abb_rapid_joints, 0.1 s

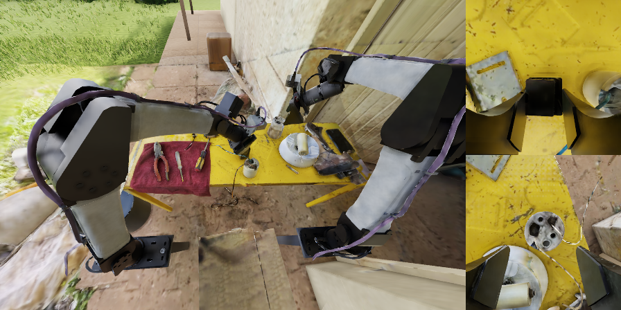R joints -3 121 105 -55 -42 -64, 469 -249 130, 27 65 -71, 92 -38 1, 87. L joints -40 119 83 -16 25 28, 349 -52 60, 15 -68 -72, -97 -24 2, 41. Camera 18 24 515, 54 -5 -84, -5 -100 2
T_ROB_R: MoveAbsJ [-3.2,121.4,104.9,-55.1,-41.7,-64.1], vmax, fine, tool0;
T_ROB_R: g_MoveTo 86.7;
T_ROB_L: MoveAbsJ [-39.5,119.5,83.1,-16.3,25.3,27.9], vmax, fine, tool0;
T_ROB_L: g_MoveTo 40.8;

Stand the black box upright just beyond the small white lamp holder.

T_ROB_R: MoveAbsJ [-3.3,121.9,105.2,-55.8,-42.6,-64.7], vmax, fine, tool0;
T_ROB_L: MoveAbsJ [-39.9,119.6,83.9,-15.3,24.9,27.0], vmax, fine, tool0;
T_ROB_L: g_MoveTo 0.0;
